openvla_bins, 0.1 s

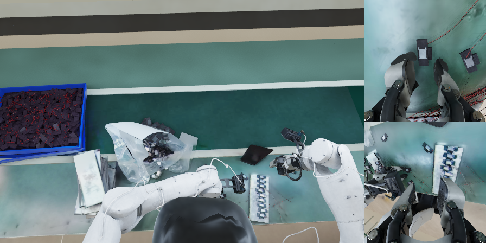R 355 172 1099, -41 27 87, 89 32 32, 34. L 148 317 1210, 25 44 86, 11 87 -47, 24. Camera 1224, 1 -48 -88

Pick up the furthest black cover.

126 130 129 125 129 141 71 128 126 123 128 128 128 51
